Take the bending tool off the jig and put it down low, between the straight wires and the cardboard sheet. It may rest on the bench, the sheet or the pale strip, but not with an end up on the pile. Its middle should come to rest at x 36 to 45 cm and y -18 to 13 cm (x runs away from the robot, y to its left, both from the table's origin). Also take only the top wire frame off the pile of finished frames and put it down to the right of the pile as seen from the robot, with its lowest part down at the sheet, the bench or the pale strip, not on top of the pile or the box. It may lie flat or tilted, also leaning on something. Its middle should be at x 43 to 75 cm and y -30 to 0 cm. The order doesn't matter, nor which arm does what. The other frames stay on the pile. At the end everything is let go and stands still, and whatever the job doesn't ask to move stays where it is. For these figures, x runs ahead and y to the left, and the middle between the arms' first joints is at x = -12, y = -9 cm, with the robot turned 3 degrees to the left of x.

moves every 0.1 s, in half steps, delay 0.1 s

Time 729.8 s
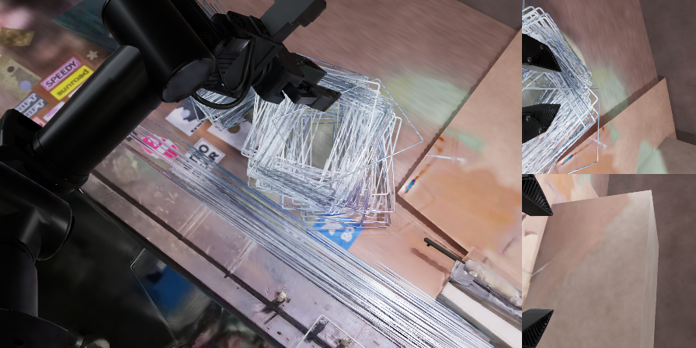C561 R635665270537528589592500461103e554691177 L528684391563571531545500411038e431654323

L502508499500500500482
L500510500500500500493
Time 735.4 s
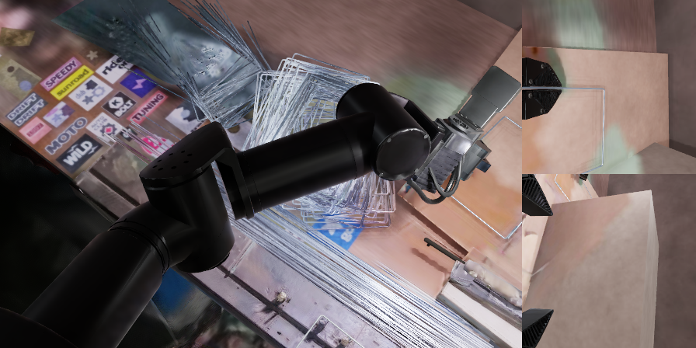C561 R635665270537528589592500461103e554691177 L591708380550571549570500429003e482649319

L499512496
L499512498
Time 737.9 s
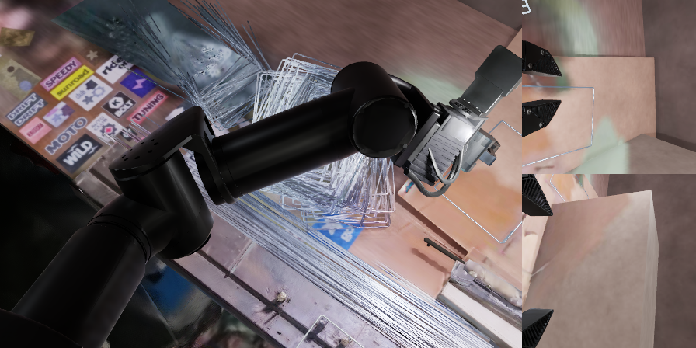C561 R635665270537528589592500461103e554691177 L586692375550571549570500429030e475648323

hold
hold
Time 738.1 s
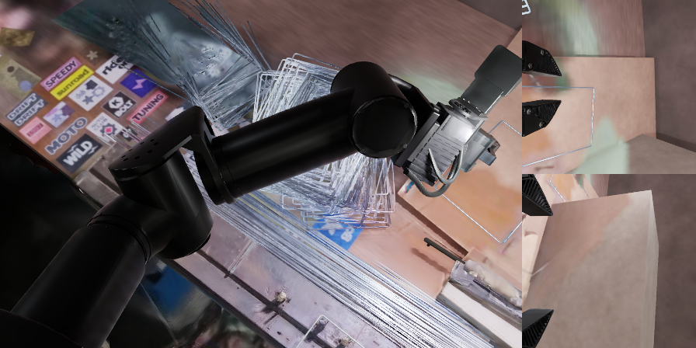C561 R635665270537528589592500461103e554691177 L586691375550571549570500429030e475648323

hold
hold
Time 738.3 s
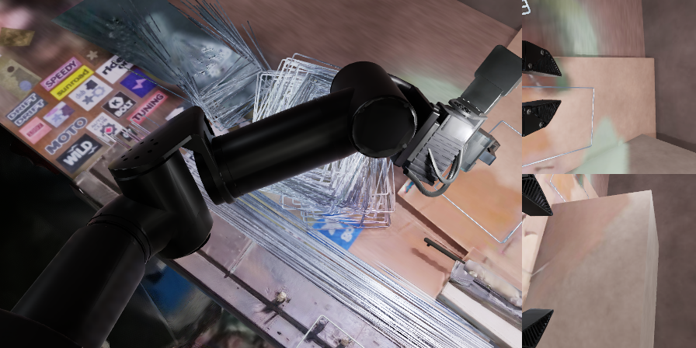C561 R635665270537528589592500461103e554691177 L586691375550571549570500429030e475648323

hold
hold
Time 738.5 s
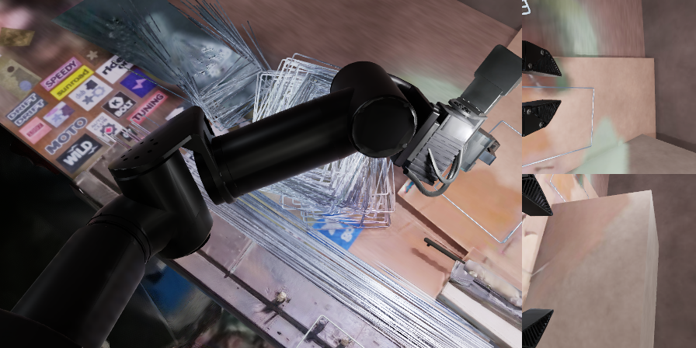C561 R635665270537528589592500461103e554691177 L586691375550571549570500429030e475648323

hold
hold
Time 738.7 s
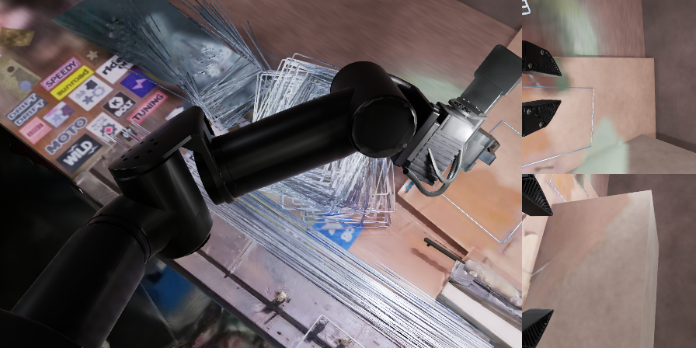C561 R635665270537528589592500461103e554691177 L586691375550571549570500429030e475648323

hold
hold
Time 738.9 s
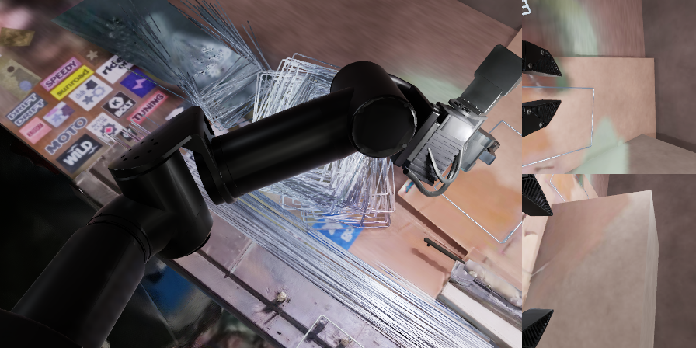C561 R635665270537528589592500461103e554691177 L586691375550571549570500429030e475648323

done
